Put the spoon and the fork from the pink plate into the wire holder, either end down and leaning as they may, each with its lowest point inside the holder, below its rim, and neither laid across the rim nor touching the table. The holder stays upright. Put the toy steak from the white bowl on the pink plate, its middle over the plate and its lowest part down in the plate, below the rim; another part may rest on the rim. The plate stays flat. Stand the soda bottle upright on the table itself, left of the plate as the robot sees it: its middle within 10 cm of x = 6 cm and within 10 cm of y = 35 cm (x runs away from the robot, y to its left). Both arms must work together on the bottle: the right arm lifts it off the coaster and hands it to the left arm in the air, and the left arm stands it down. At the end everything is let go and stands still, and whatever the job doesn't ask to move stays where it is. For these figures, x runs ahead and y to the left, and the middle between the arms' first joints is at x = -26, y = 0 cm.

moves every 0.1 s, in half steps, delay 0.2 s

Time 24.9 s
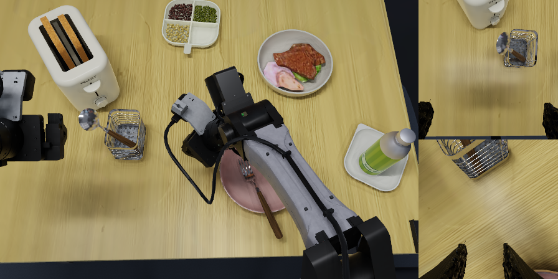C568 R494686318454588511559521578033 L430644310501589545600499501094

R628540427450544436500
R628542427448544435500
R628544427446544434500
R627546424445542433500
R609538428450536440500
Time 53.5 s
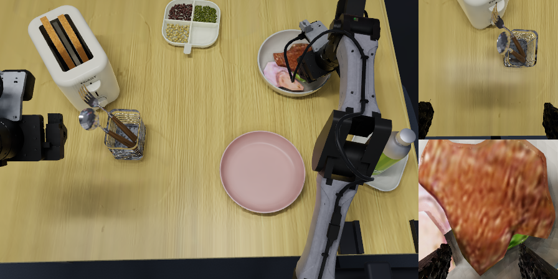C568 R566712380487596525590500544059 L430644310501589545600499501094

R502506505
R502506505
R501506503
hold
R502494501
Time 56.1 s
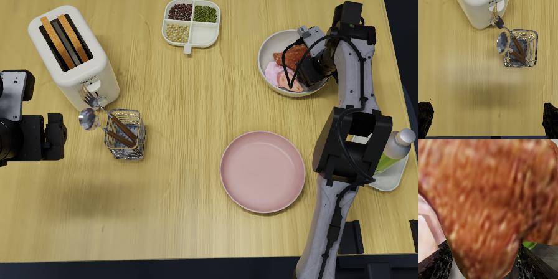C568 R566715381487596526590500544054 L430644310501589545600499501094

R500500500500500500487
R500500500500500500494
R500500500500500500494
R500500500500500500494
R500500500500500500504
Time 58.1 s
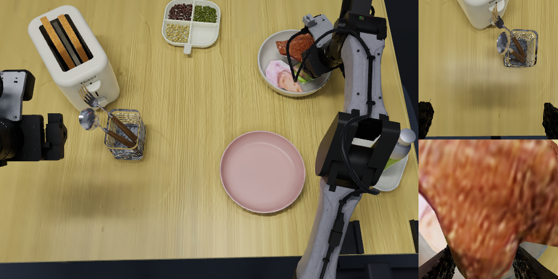C568 R565704381486594532590498544050 L430644310501589545600499501094

R498492504
R500492504
R501492507
R501496507
R501496507
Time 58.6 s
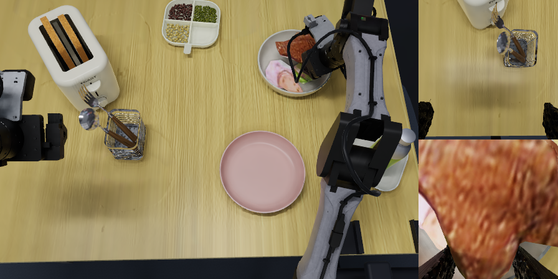C568 R565703380484593532590500544050 L430644310501589545600499501094

R501496507
R502496505
R502498505
R502498505
R502498505
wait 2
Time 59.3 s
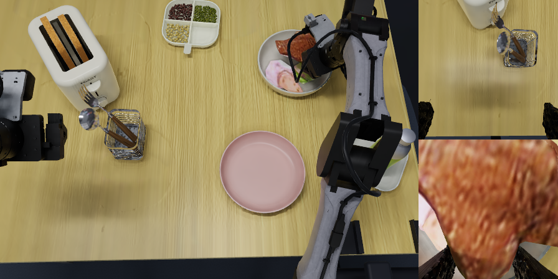C568 R565703380484593533590500545050 L430644310501589545600499501094

hold
R496494487
R490488472500498500500
R480480447
R475474435
R473476439
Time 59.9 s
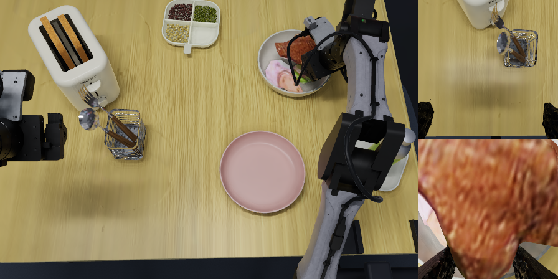C568 R564702376483593532590501544050 L430644310501589545600499501094

R472482441503496499500
R469492439
R464502430
R460506425499494502500
R461506428502494501500
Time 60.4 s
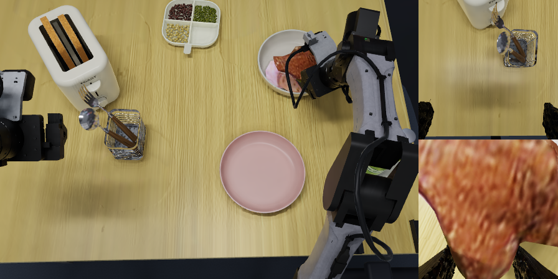C568 R561696362484593533589500545050 L430644310501589545600499501094

R462510426502494501500
R470510453
R470512453
R468516445499496502500
R462522422496494503500
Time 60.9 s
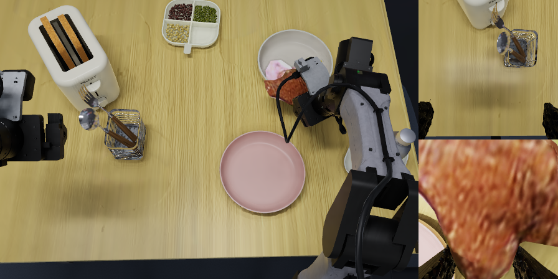C568 R555695346483592534588499547050 L430644310501589545600499501094

R469516443496496503500
R470512446
R468516440499496502500
R463522420495496502500
R471518440495496502500
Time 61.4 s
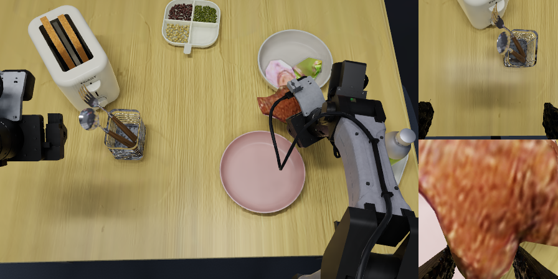C568 R550695333482592534588499548050 L430644310501589545600499501094

R470516444
R471522435495496502500
R464526414492496503500
R474522437493496501500
R475530440493498501500
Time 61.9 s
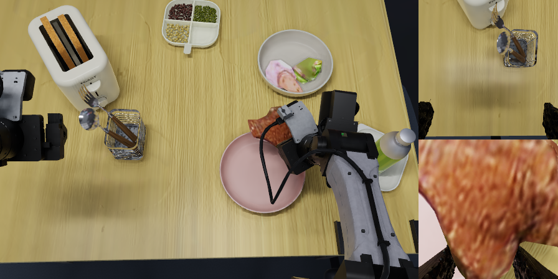C568 R544696318481592535586499550050 L430644310501589545600499501094

R474546432490498502500
R474552428488498501500
R480556447491498500500
R488558471
R492564480
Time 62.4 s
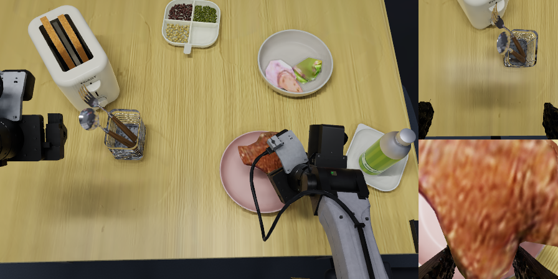C568 R539700306479592534585500552050 L430644310501589545600499501094

R495548488
R497540496
R500538500
R499542497
R500544496493500496500
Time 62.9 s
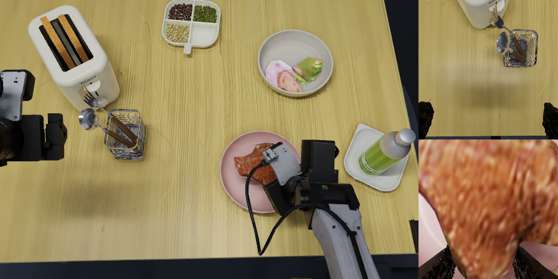C568 R538707304479591534586501552050 L430644310501589545600499501094

R499544493492500498500
R500542491490500497500
R501542489490500497500
R500542491490500497500
R501542489490498497500
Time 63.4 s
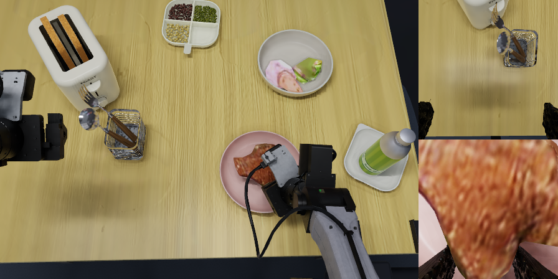C568 R538710305479591536586500552050 L430644310501589545600499501094

R499538488488498496500
R499532488488498496500
R499530488490498497500
R502530488488500496500
R500530487488500498500
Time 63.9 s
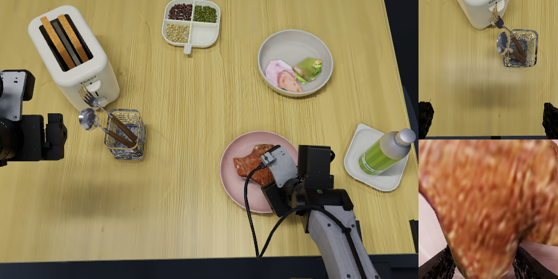C568 R538712305479591536586499552050 L430644310501589545600499501094

R500524487490500497500
R503514490495500497500
R505506496
R504502500
hold
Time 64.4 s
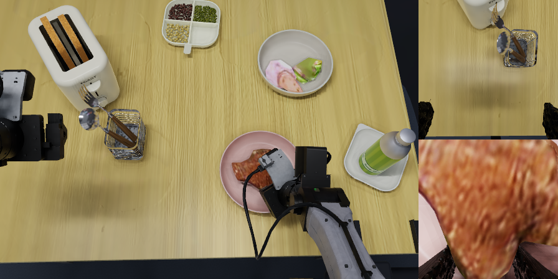C568 R538715303479592532585501552050 L430644310501589545600499501094

hold
hold
hold
hold
R500500500500500500517
R500500500500500500517
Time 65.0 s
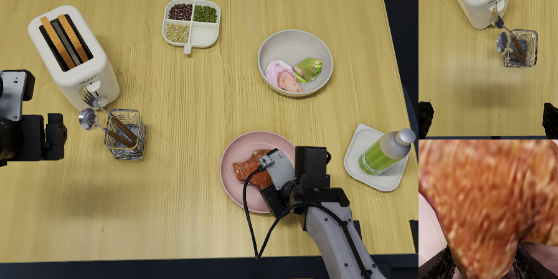C568 R538716303480593532585501552050 L430644310501589545600499501094

R500500500500500500511
hold
hold
hold
R502484496
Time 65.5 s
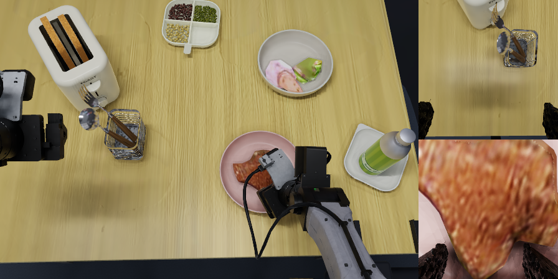C568 R538715304480592532585501552066 L430644310501589545600499501094

R504466493
R514430487502502501500
R521394486508504502500
R546396486521512507509
R560418475528518512509
R577454470535520516512
R579474474542518519508
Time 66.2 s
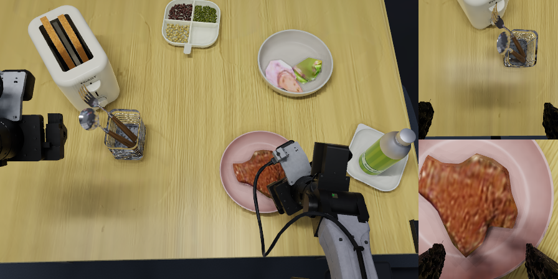C568 R547700305484587546591495542074 L430644310501589545600499501094

R587484480548516520510
R595472500561514518506
R610456514568510513507
R616450520571506507505
R624448522567504506505
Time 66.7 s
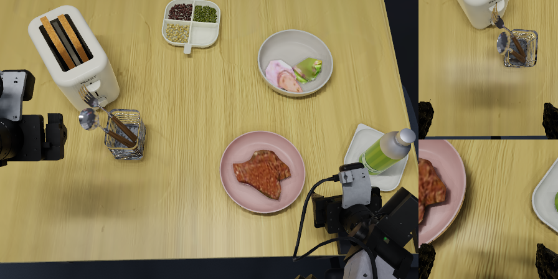C568 R573697298493571570599498512089 L430644310501589545600499501094

R629438524568504499500
R614426528559500490500
R594424527550498486500
R550436521537494485500
R523452516526492489500
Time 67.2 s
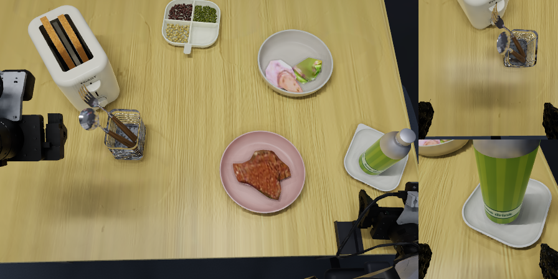C568 R597696299498549587600506499093 L430644310501589545600499501094

R505462512519492494500
R502470510514494498500
R501474507512494499500
R501476507512494499500
R502480505509496500500
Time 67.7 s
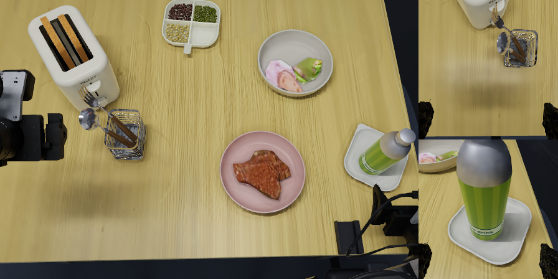C568 R599692300499542591600501501093 L430644310501589545600499501094

R501486503506498501500
R501492503
hold
hold
hold
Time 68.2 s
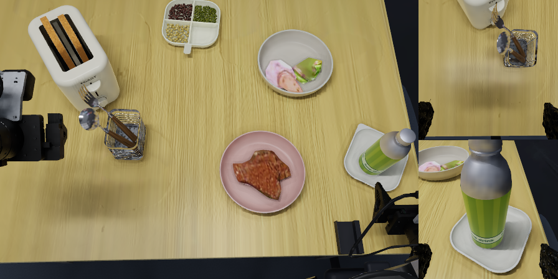C568 R599690301497538592600501502093 L430644310501589545600499501094

hold
hold
R506502514
R511502531
R513504554
R512506572
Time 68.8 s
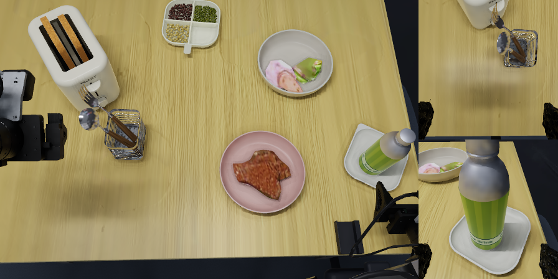C568 R600689302497537593600502502093 L430644310501589545600499501094

R517508581497504496500
R522506584497508494500
R525504574497512492500
R523502564497514492500
R520502540497514492500
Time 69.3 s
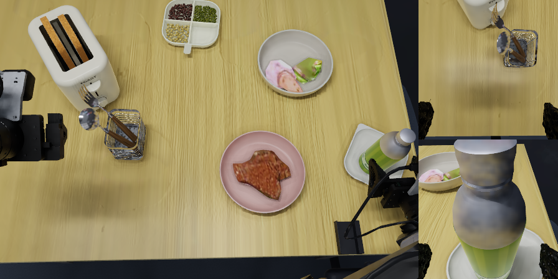C568 R598691318491538592600504508093 L430644310501589545600499501094

R518502521499512493500
R514504507499512493500
R507510504497510494500
R502514501496508495500
R501516498496508495500
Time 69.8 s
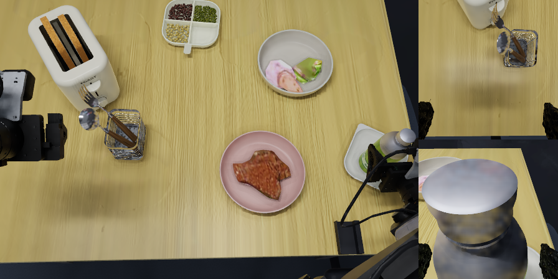C568 R599690323494536593600503505093 L430644310501589545600499501094

R502518496496508495460
R500518496495506497460
R498520495495506497460
R499522493494506499460
R499520493494506499460
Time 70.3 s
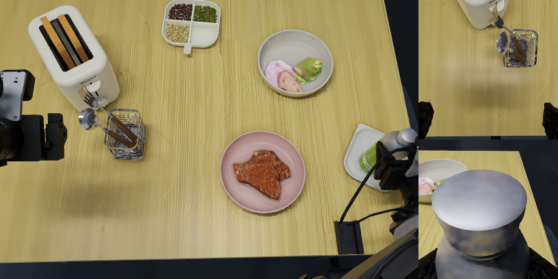C568 R600690324495536593600502505062 L430644310501589545600499501094

R498520495493506501460
R500502496493506501490
R501486494493506501490
R499448493493504501490
R499412493495504502490
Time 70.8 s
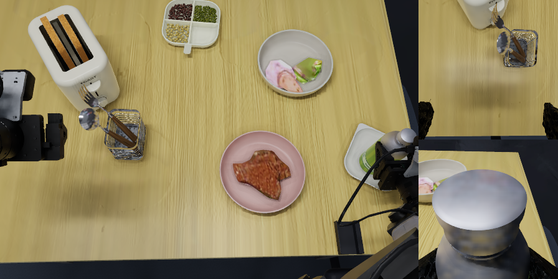C568 R599690324496536593600500504062 L430644310501589545600499501094

R500378496 L506504501504504497500
R500342504505496494490 L514506503506508497500
R479328510510486489490 L531514505516518490500
R454334510513476489490 L545512510527528487500
R406370507512462490490 L553508514535536484500
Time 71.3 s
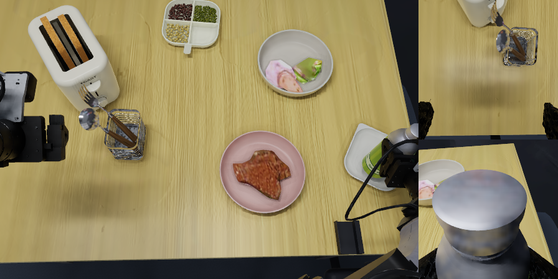C568 R600677322498543590600506499062 L431647310503590544600497499094

R370402507511450492490 L558502523541540483500
R344420505514440494490 L559502529542540484500
R340420505518434496490 L559502529543540482500
R341414503522434493490 L559498529543542482500
R341410503524432492490 L562494528546542481500
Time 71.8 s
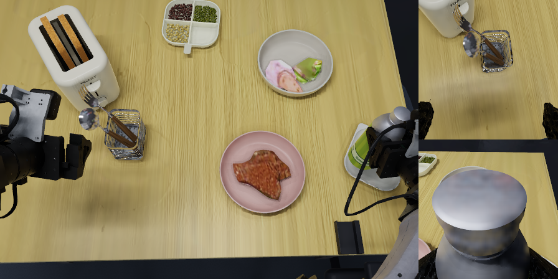C568 R580670324478547585597508521062 L441654310522581554597488479094

R341406503528432494490 L560494527546542481500
R343404502529434497490 L561494525548542482500
R344406500530436500490 L561490525548542482500
R345406498529436501490 L562488523548542482500
R348406498528436503490 L563488522548544482500
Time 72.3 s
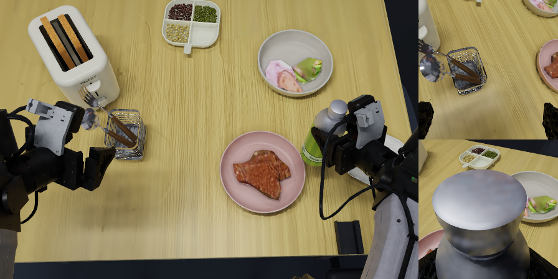C568 R551668326449548571583508555062 L451659312543567561588483457094

R351406497529436506490 L564488520549544480500
R352412498525438508490 L568488517550544481500
R352424498521438511490 L570486514550546481500
R354428499519438512490 L569482511552546482500
R356424499518438514490 L567480510552546482500
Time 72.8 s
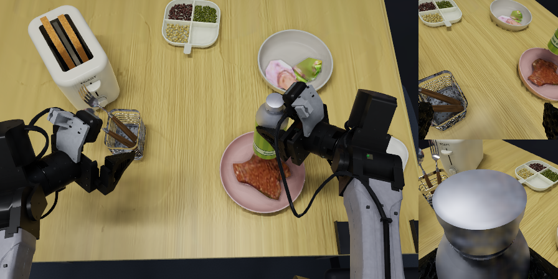C568 R522663326427547549558506581062 L461664315563549560575482437094

R359420499519440515490 L567486510549544480500
R361420495519440516490 L565492509546544481500
R387424491518448518490 L553492507541538483500
R411428490515456519490 L543486504534530486500
R448432487513470518490 L529478501526522489500
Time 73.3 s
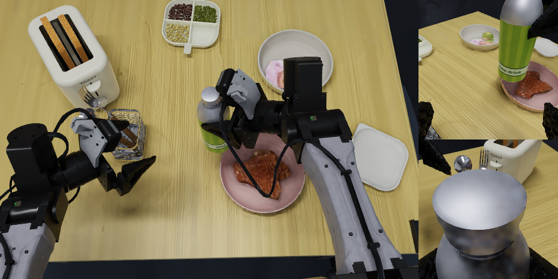C568 R495662328415547523528506596062 L471667316580530553557491419094

R471432487513478518490 L522480498518516491500
R485432485513484518490 L514486494512512495500
R485432485513484518490 L514494491505510496500
R484432487513484518490 L512500490502508496500
R484432487515484519490 L511500492502508496500
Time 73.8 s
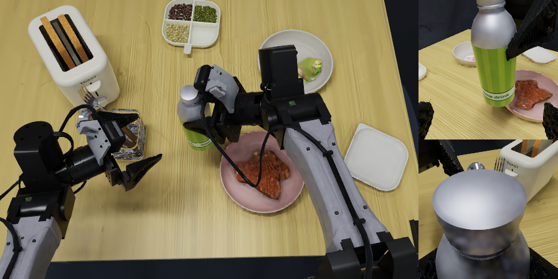C568 R491662328413547517523506597062 L473664318583522551552499415094

R486438488513486518490 L508502493500506496500
R489454487508488515490 L505502496
R491468486505490512490 L504502497
R495476488504494509490
R497486492502496505490
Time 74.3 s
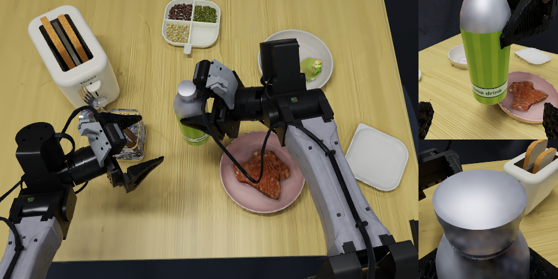C568 R489655327410541515517502598062 L475664317585520548549499413094

R500490496
R500494496
R501494498
R501496498
R501496498
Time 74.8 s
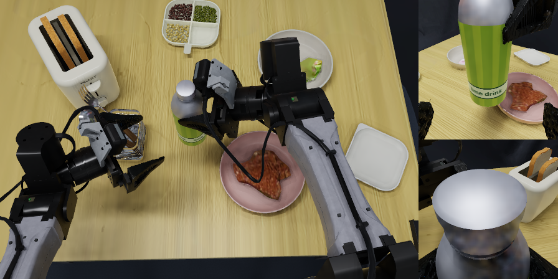C568 R489654326409538513515503599062 L475664316586519548549498413094

R501496498
hold
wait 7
L513508509
L527514517
L548520529
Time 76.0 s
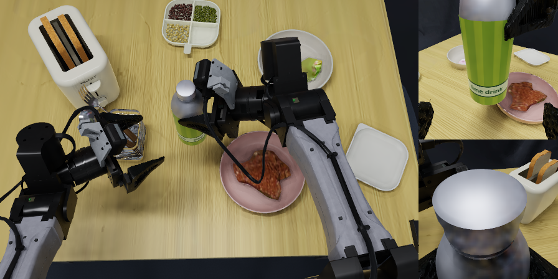C568 R489653326409538513515502599062 L476664316586519547549498413094

L557518543504494502500
L564508556508492502500
L564500563508490502500
L555486563511488501500
L547470565516486499500
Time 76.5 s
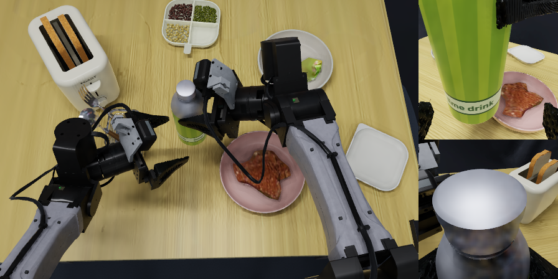C568 R489653326409538513515502599062 L490673320588523541544493410094

L525456556519486499500
L509458543517488498500
L496460534514490498500
L496462529514492498500
L498464526514492498500
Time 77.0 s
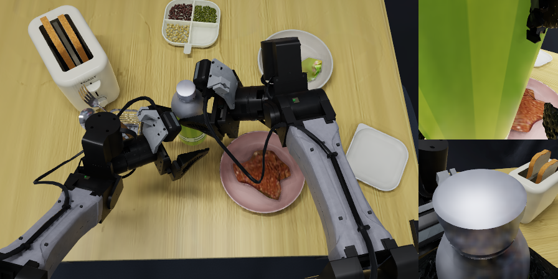C568 R489653326409538513515502599062 L496674324587523544546494412094

L498466526513494498500
L499470520510494498460
L500480513507496499460
L499494506503498499460
L500496500503500499460
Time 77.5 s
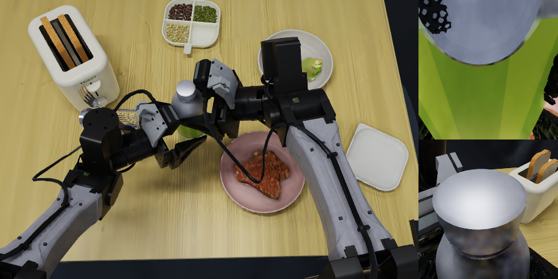C568 R489653326409538513515502599062 L495670328585521548549498413062

L500496500502500501460
L500496500502500501460
hold
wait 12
R500502500500500500533
R500502500500500500533
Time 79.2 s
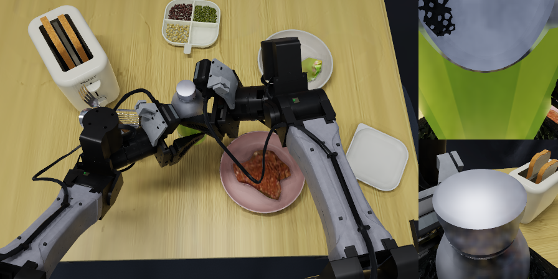C568 R489653326409538513515502599062 L495670328585521548549498413062

R500502500500500500527
R501506498 L503488499506502497490
R501508498 L504484500508504497490
R501508498 L504484500508504497490
R501508498 L504484500508504497490
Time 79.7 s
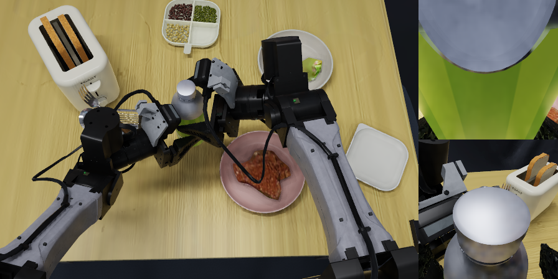C568 R489652326408537514515500599093 L495671328584523548550496414062

R515506497 L504486500506504497490
R529502492 L504486500506502497490
R558496488495502497500 L487484500506502497490
R583490483495502497500 L470486500
R601480476496506498500 L438482486504496497490
R601478467496508500500 L407478472503488499490
R597480460493514501500 L392480439500480500490
R592472458493520501500 L393498411491476500490
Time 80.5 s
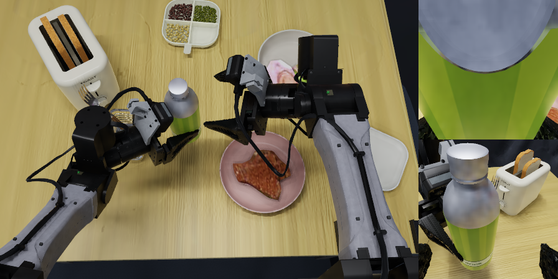C568 R506650327410538521522498598093 L487666329583518552553501415062

R569470462495520502500 L392528403482474500490
R549474467495516502500 L388548412474470498490
R523486474494508503500 L380568431471468496490
R507496481491502504500 L381582443468468492490
R500502487489500503500 L383592460468472488490
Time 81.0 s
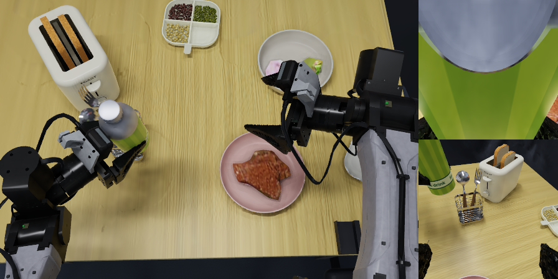C568 R521645324414538534535496594093 L462657316568513572571511431062

R499504488489500503500 L386596468471474487490
R499502488492500503500 L392596482474478484490
R499502488492500503500 L395598493478480482490
R500502491492500503500 L402596506481482481490
R501502494495500502500 L402584515488482485490
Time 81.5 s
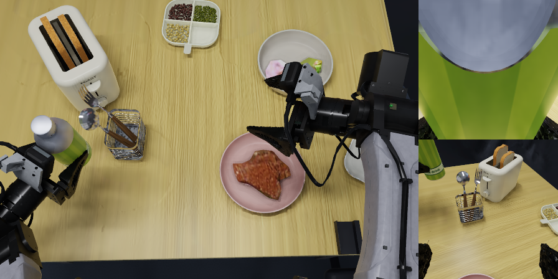C568 R521645323414538533535498593093 L433668314547519586587506451062

L403574526496484491490
L400564536501484494490
L411564537504486497490
L420570533504486497490
L444582521502488496490
